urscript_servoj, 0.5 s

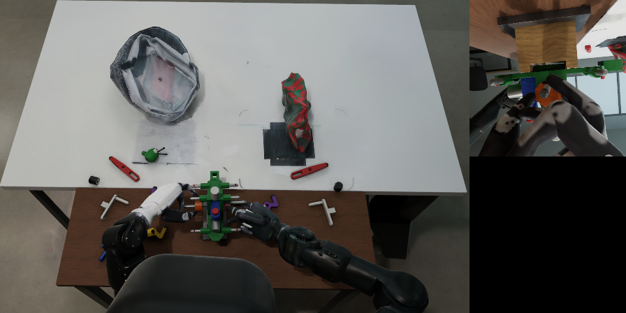R joints -45 -37 64 -7 103 9 -32, 445 -8 101, 52 75 41, 66 -6 -75, 31, tips -75 87 152, -81 138 161, -83 101 130, -110 121 131, -96 103 84. L joints -25 -3 9 -22 60 19 -70, 439 73 107, 3 -95 -30, 100 0 9, 30, tips 65 96 155, 69 148 160, 74 111 130, 101 133 132, 88 112 84. Camera 28 -40 1102, 49 2 -87, 5 -100 1
servoj([-0.7800, -0.6389, 1.1175, -0.1302, 1.7946, 0.1608, -0.5643]) # right
rq_move(160) # right
set_thumb([-0.075, 0.087, 0.152]) # right
set_index([-0.081, 0.138, 0.161]) # right
set_middle([-0.083, 0.101, 0.130]) # right
set_ring([-0.110, 0.121, 0.131]) # right
set_little([-0.096, 0.103, 0.084]) # right
servoj([-0.4360, -0.0514, 0.1649, -0.3755, 1.0521, 0.3283, -1.2194]) # left
rq_move(165) # left
set_thumb([0.065, 0.096, 0.155]) # left
set_index([0.069, 0.148, 0.160]) # left
set_middle([0.074, 0.111, 0.130]) # left
set_ring([0.101, 0.133, 0.132]) # left
set_little([0.088, 0.112, 0.084]) # left

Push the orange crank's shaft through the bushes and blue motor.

servoj([-0.7933, -0.6393, 1.1225, -0.1397, 1.7931, 0.1742, -0.5832]) # right
rq_move(255) # right
servoj([-0.4343, -0.0813, 0.1519, -0.3764, 1.0830, 0.3213, -1.2164]) # left
rq_move(255) # left
set_thumb([0.065, 0.095, 0.155]) # left
